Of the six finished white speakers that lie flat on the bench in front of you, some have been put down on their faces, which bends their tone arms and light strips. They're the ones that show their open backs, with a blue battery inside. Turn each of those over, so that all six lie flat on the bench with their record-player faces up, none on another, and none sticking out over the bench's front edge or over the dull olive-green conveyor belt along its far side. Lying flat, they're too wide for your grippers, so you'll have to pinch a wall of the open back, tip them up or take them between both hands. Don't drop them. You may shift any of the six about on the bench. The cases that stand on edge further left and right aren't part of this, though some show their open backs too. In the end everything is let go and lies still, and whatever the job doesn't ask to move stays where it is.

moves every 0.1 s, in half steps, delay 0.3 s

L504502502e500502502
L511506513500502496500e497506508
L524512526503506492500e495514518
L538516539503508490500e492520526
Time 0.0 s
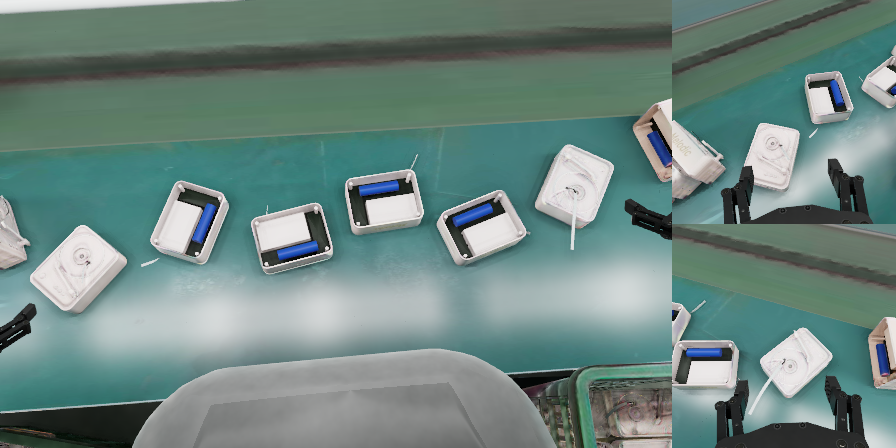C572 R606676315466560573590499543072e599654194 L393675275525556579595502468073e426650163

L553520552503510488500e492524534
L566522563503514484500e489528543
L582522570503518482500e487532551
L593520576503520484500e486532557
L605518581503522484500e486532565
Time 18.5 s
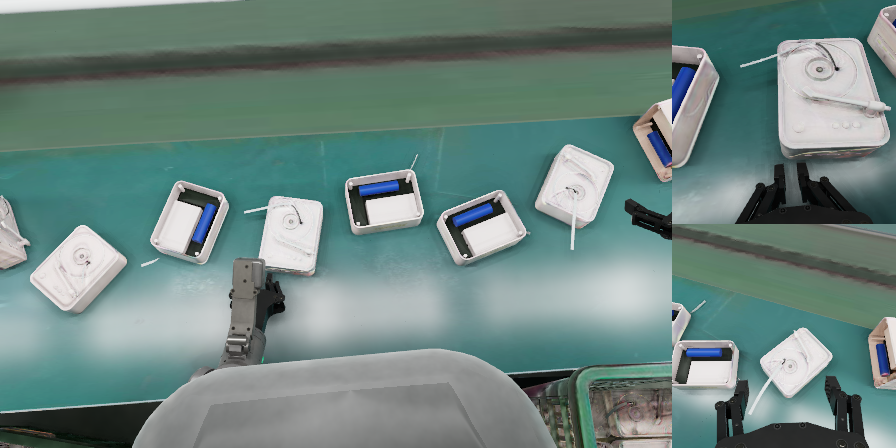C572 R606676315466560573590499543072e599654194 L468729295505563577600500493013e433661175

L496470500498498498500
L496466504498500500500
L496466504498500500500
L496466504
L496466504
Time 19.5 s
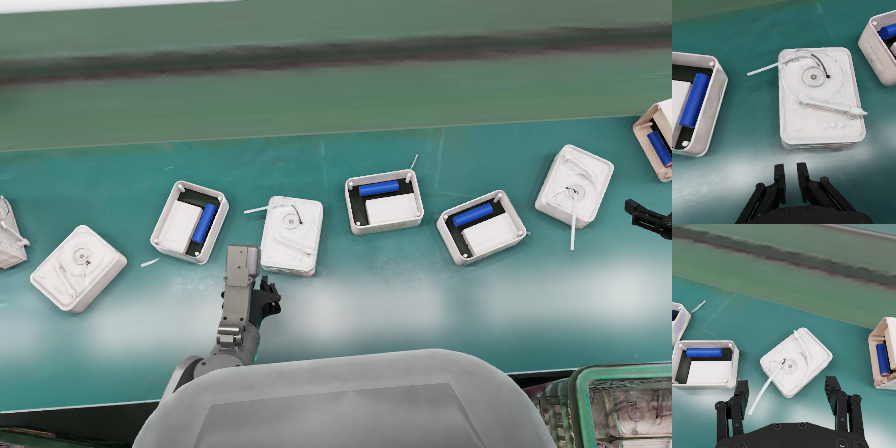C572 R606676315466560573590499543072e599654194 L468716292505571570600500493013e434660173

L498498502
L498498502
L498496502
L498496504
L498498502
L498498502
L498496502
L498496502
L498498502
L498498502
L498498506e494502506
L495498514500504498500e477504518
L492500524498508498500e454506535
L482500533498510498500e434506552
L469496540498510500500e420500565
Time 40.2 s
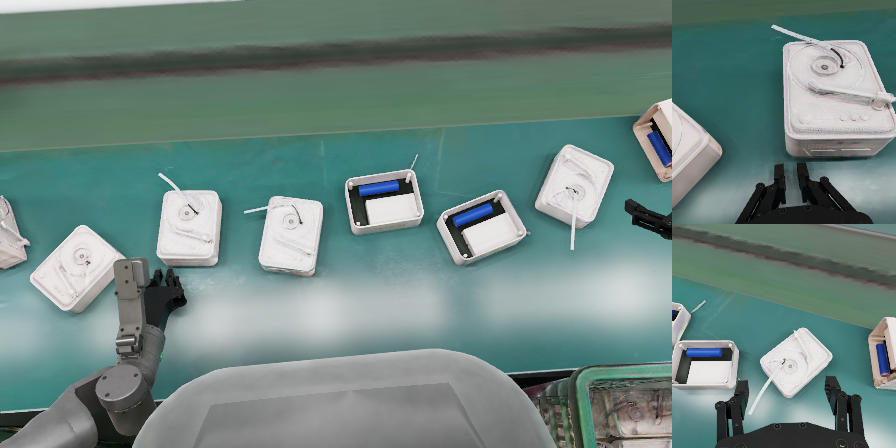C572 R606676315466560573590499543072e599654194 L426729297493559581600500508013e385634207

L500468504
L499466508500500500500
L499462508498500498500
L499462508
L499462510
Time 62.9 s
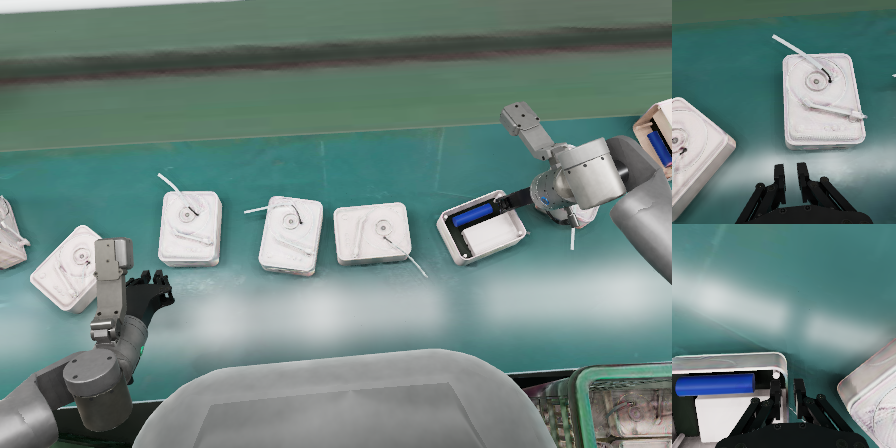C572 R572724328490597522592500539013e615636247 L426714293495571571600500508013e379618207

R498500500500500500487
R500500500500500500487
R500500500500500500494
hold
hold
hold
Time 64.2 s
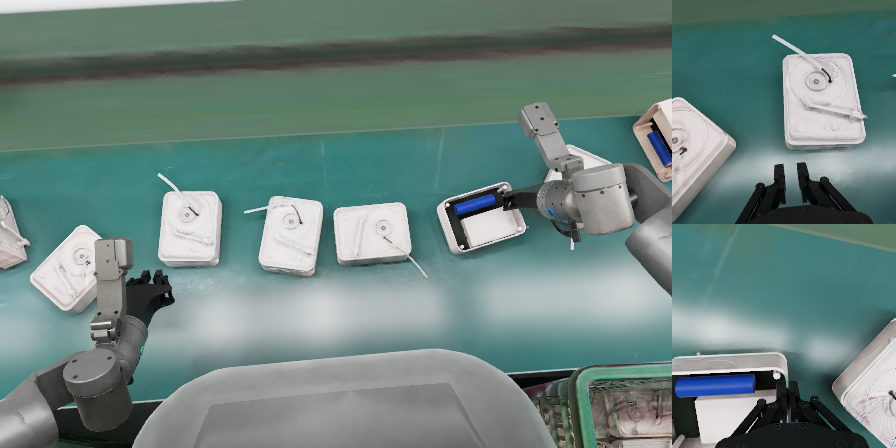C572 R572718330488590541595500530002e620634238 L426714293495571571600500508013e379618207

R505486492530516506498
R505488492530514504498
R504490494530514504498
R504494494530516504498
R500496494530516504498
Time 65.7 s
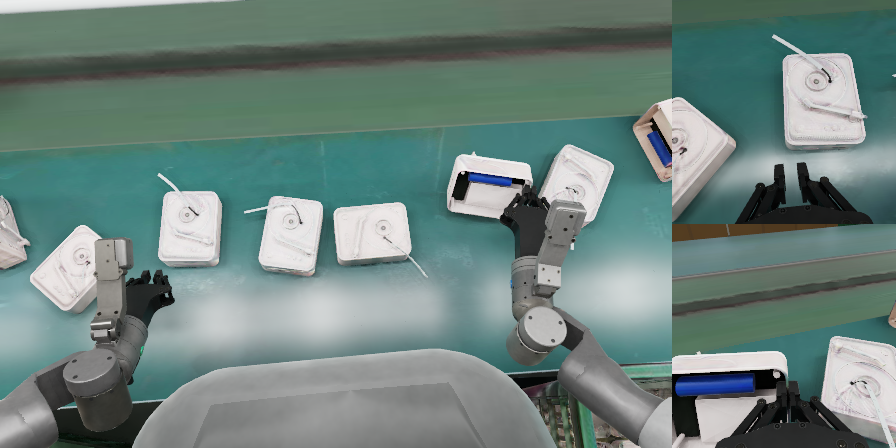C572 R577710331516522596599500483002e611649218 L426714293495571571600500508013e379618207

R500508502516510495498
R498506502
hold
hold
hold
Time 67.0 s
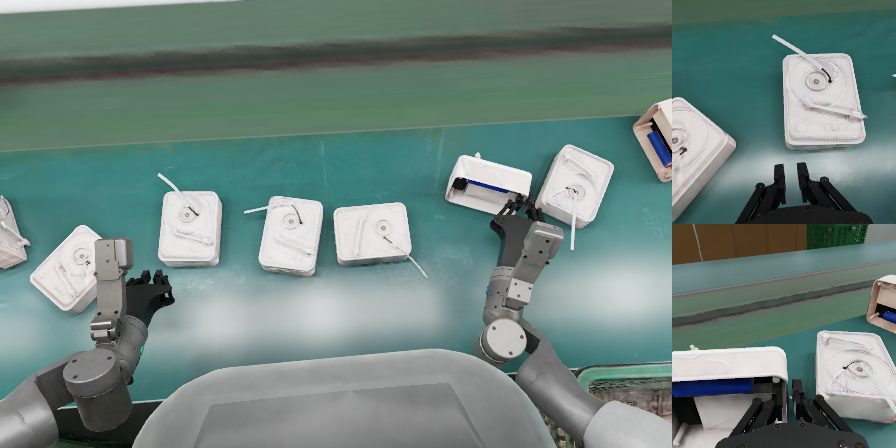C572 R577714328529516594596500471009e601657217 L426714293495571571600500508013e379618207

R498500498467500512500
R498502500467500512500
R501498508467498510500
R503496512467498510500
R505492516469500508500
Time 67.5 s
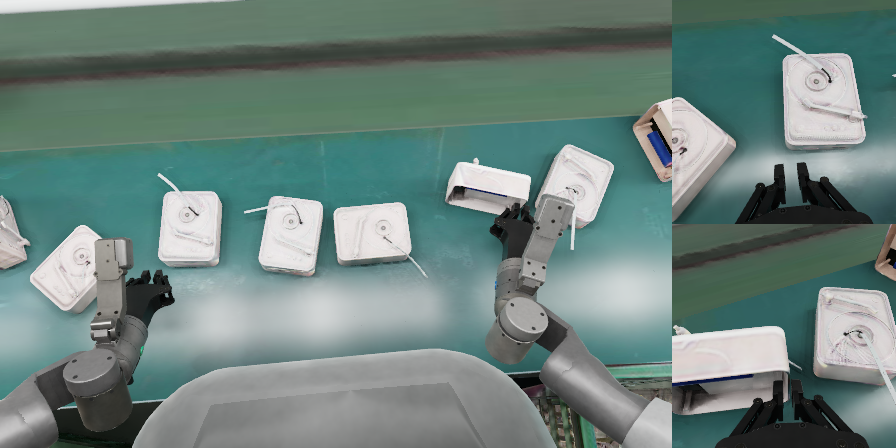C572 R576718325525549583596500471008e610651217 L426714293495571571600500508013e379618207

R503492516471500508500
R501492514482500507500
R503490510
R502498502
hold
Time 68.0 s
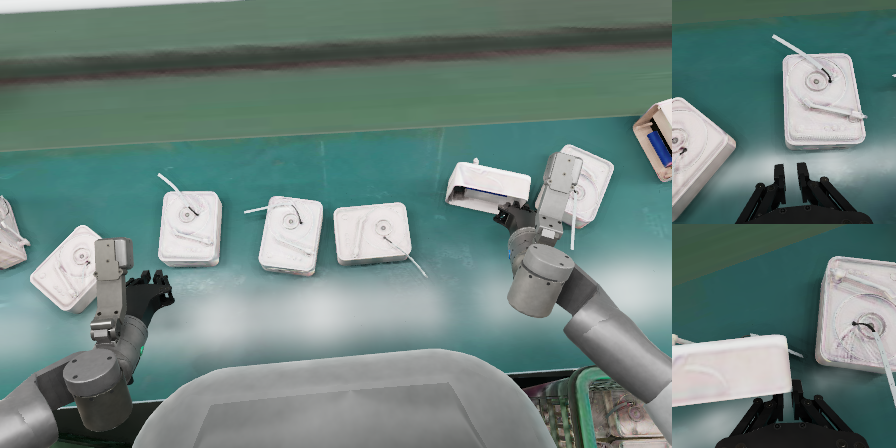C572 R576719326520574565596500471008e613648223 L426714293495571571600500508013e379618207

hold
R502500500500500500492
R502500500500500500492
R500498494514500495500
R499498486531500490500
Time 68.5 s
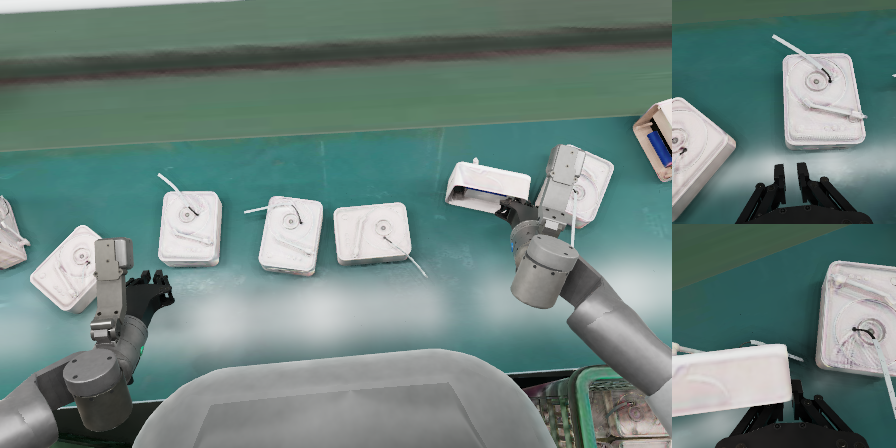C572 R576718327519574564596500471005e613648223 L426714293495571571600500508013e379618207

R488510471533498490500
R488514469531498490498
R492514473531500490498
R492514473531500490498
R492516475529500492498
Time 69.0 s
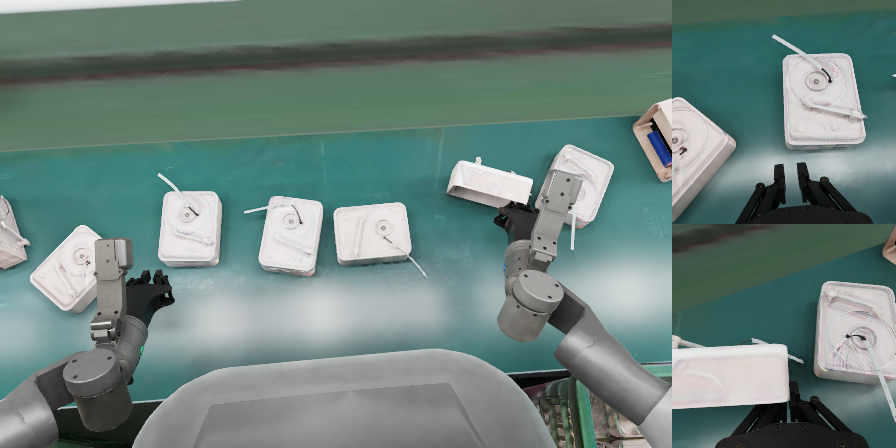C572 R576716326524556579596500471002e611649219 L426714293495571571600500508013e379618207

R495516480522500493498
R497514484518500493498
R499510486518500493498
R497510486518500495498
R497512488518500495498
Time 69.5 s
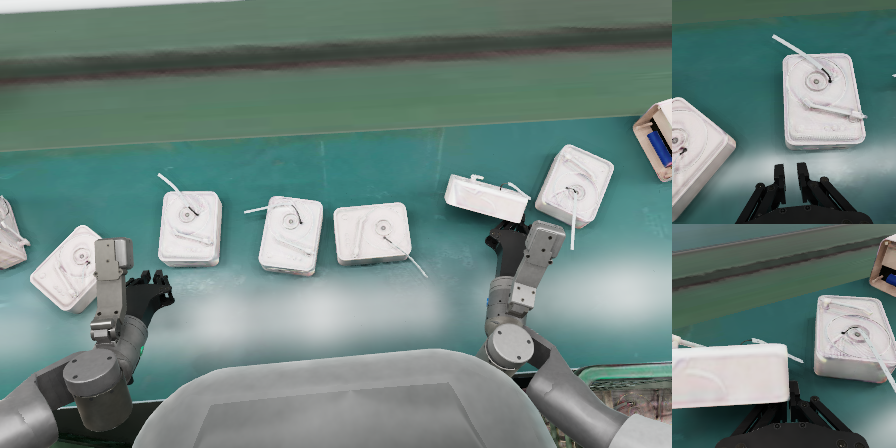C572 R575718322527530591596500472002e605654214 L426714293495571571600500508013e379618207

R499510490514500495498
R500506496506502496498
hold
hold
hold
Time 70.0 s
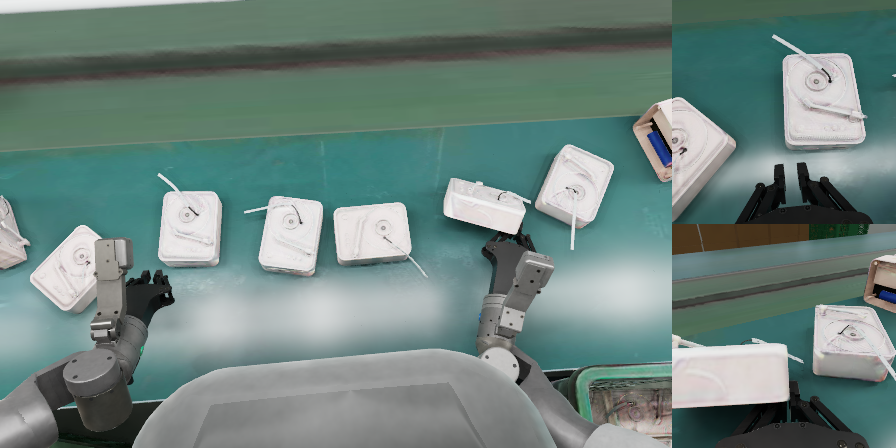C572 R574719319528514595596500472002e599658213 L426714293495571571600500508013e379618207

hold
R495514486490500503514
R492524473480500507512
R489528461473498508509
R485528457471498510500
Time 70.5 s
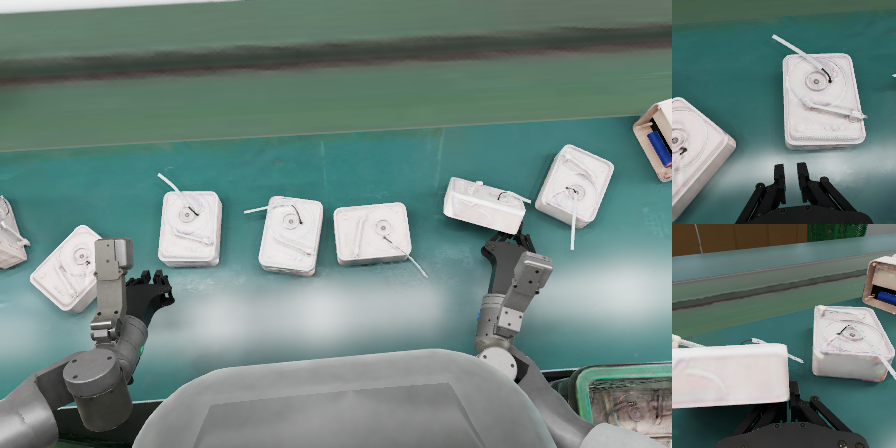C572 R574720319529515595596500471003e599658213 L426714293495571571600500508013e379618207

R485526455467498510500
R483520457465498512500
R486508463469500512500
R490500469471500510500
R492498473475498508500
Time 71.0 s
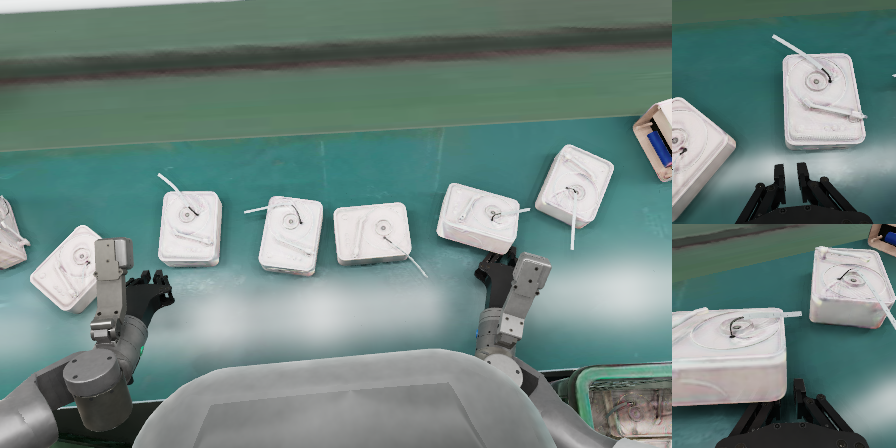C572 R571728309526543586596499471013e605654209 L426714293495571571600500508013e379618207

R494498476480498507500
R493486478482500505500
R493476478484500505500e515482491
R495432490488500505500
R500396496490500503500
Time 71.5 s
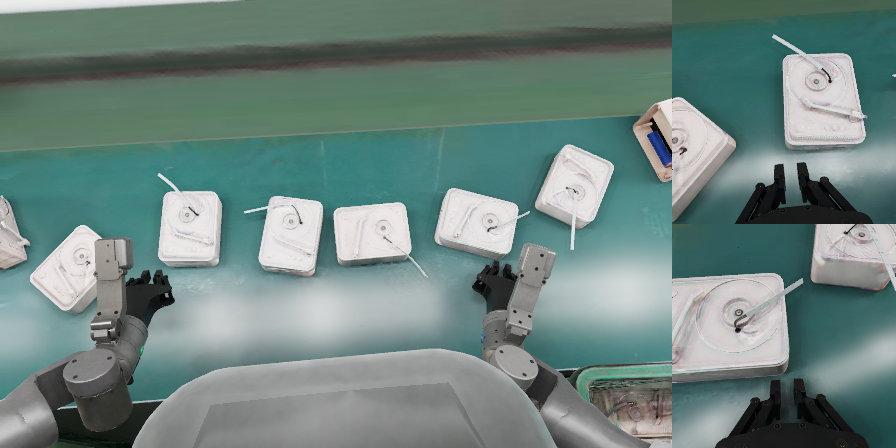C572 R569729301522564574596500471013e611648209 L426714293495571571600500508013e379618207

R496422506
R496474504
hold
hold
hold
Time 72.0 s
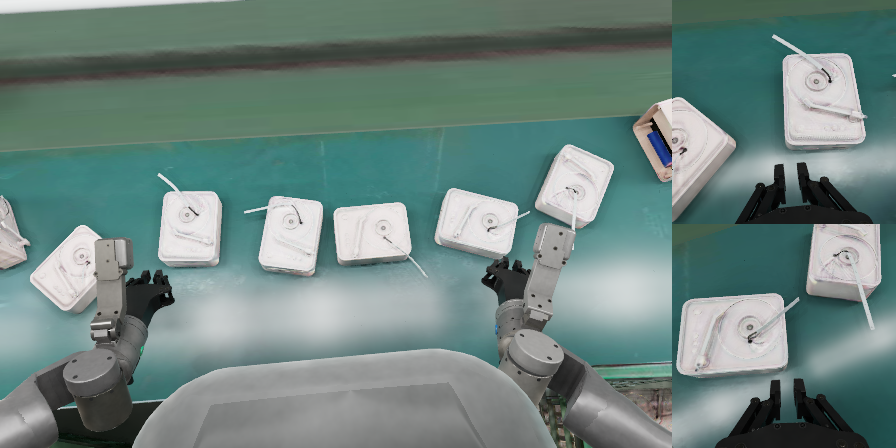C572 R568714299520571568596500471013e617642209 L426714293495571571600500508013e379618207

R500488498504500498540 L500488500504500500540
R500474500510500499540 L500476500510500501540
R498470498510500499540 L500472498512500501540
R498472496510500497528 L500474494510500501527
R498470498510500497516e494502476 L500474494510500501515
R498472498510500499506e490502469 L502474496510500501505
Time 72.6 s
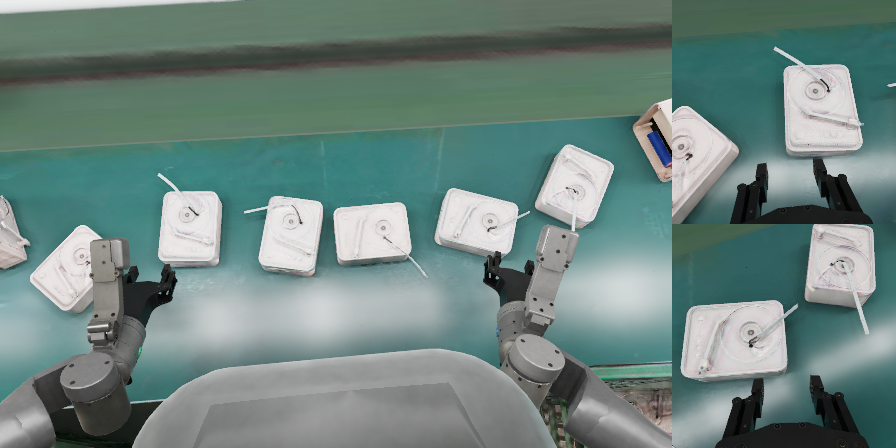C572 R569711300521567571596500471050e617642208 L426710294494567574600500508051e378617207

R498476498508500499500 L502478496508500501500
R498488498 L502490496
R496496500 L500500496
hold
hold
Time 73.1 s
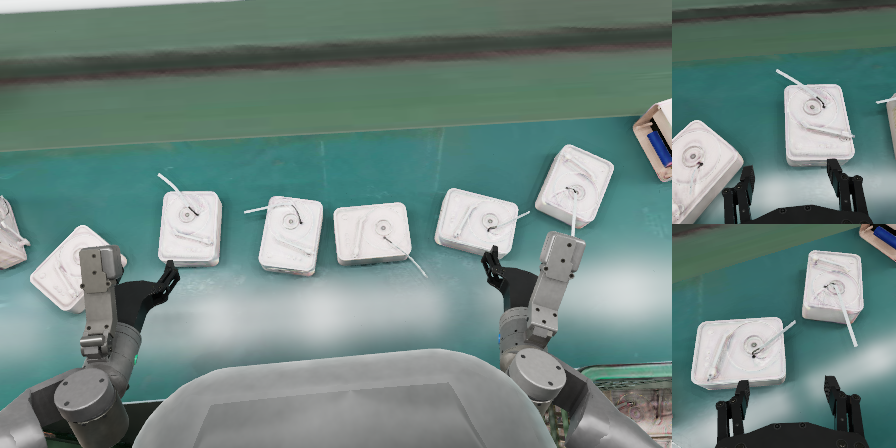C572 R569704299523560576596499472071e616641204 L426704293494560580600499508071e378614206

hold
hold
hold
hold
hold
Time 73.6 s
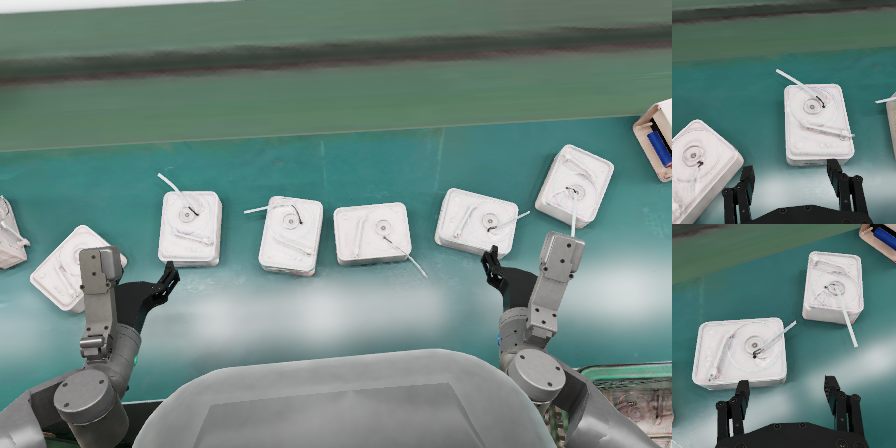C572 R569704299523560576596499472071e616641204 L426704293494560580600499508071e378613206

hold
hold
hold
hold
hold
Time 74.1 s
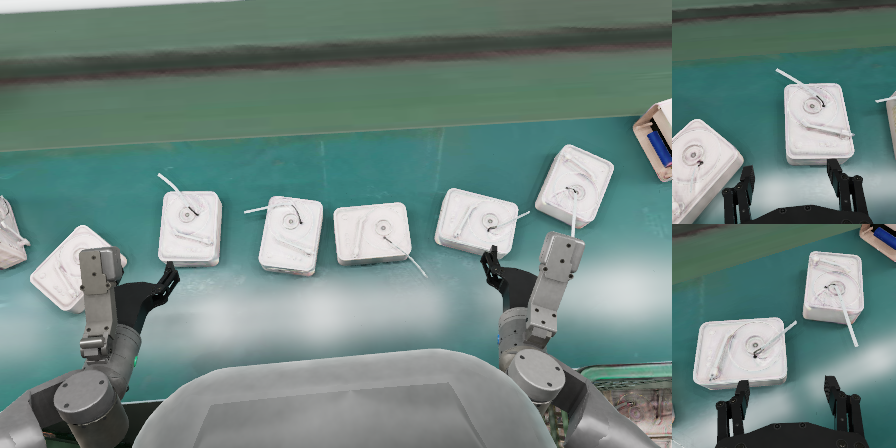C572 R568704299523560576596499472071e616641204 L426704293494560580600499508071e378613206

hold
hold
hold
hold
hold
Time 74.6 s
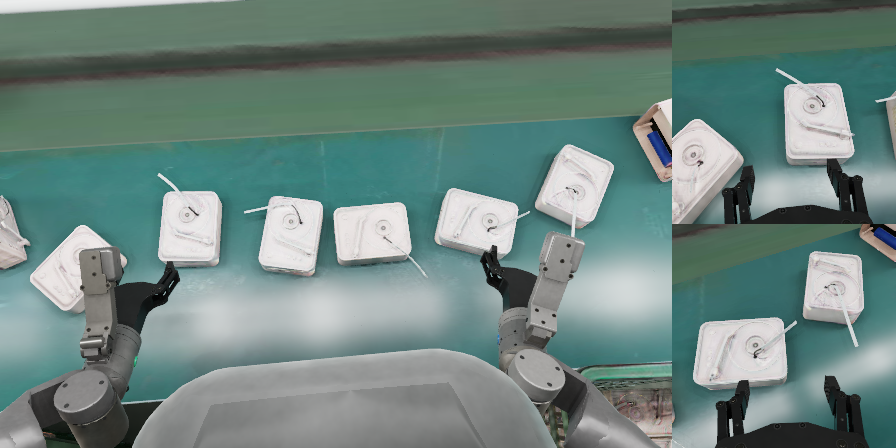C572 R568704299523560576596499472071e616641204 L426704293494560580600499508071e378613206

done
